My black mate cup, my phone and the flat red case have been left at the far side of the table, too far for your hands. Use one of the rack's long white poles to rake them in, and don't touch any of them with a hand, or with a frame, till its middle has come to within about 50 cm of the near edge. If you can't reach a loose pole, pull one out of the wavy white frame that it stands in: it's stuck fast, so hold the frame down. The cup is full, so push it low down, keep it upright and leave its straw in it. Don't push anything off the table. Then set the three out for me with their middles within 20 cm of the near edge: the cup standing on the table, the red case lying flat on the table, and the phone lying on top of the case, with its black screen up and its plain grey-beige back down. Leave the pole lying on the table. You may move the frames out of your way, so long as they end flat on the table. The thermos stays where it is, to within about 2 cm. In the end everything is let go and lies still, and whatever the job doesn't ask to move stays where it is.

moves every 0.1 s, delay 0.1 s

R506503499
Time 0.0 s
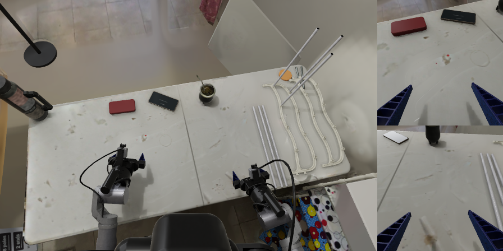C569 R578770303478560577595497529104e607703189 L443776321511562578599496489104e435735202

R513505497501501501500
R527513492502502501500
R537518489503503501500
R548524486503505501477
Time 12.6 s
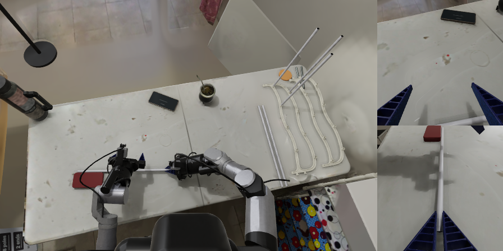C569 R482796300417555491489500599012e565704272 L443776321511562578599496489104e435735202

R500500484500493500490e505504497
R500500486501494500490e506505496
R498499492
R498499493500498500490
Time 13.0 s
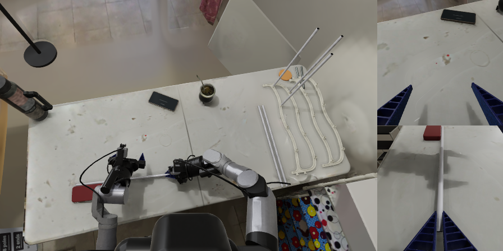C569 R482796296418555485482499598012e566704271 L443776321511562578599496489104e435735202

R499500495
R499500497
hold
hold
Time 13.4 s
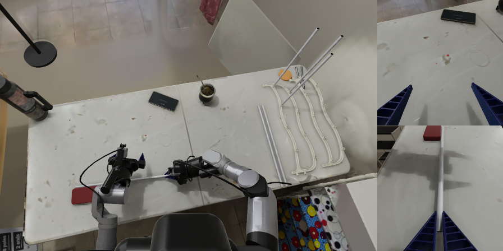C569 R482796294418555484480499598012e568704271 L443776321511562578599496489104e435735202

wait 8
R505500505500503500490
R510499510499506500490
R520497520499511502490
R527495527500515503490
R536495534500520502490
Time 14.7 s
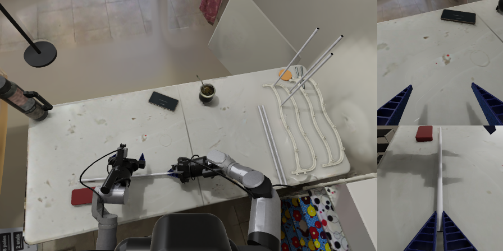C569 R489795301416554495494500600011e574703269 L443776321511562578599496489104e435735202

R539493537500522503490
R541495538500523503490
R542497539499523502490
R543498540500523501490
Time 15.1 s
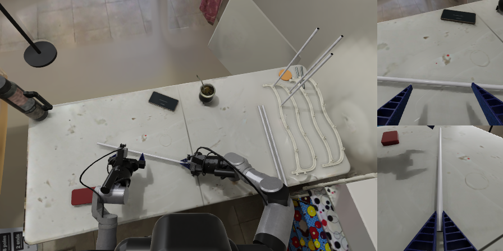C569 R505793316417551522526500597011e586704264 L443776321511562578599496489104e435735202

R544499541500523500490
R544500539500523500490
R544500540500523500490
R545500539500523500490
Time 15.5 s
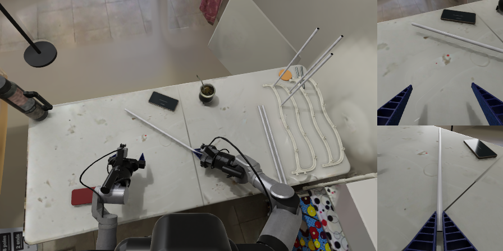C569 R523793333429551548556500583011e591705258 L443776321511562578599496489104e435735202

R546500540500524500490
R542500535500521500490
R535500530500518500490
R525500522500513500490
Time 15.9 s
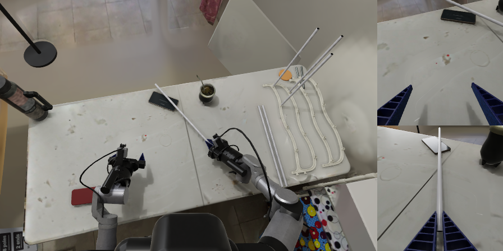C569 R537793346444551565576500565011e592707255 L443776321511562578599496489104e435735202

R518500514500509500490
R511501507500504500490
R506501502
R503500501
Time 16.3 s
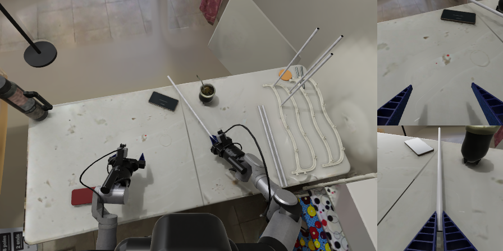C569 R543793351451551570582500558011e592709255 L443776321511562578599496489104e435735202

R502499501
R502499502
R503500502
R503500501
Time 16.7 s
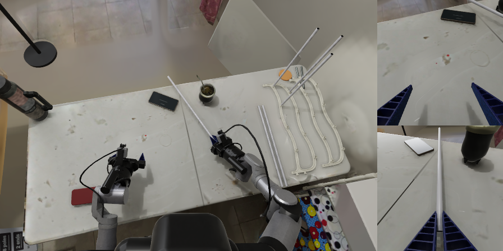C569 R543793351451551571582500557011e591709255 L443776321511562578599496489104e435735202

hold
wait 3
R501504500
R501508500499501499490
R500512500498501498490
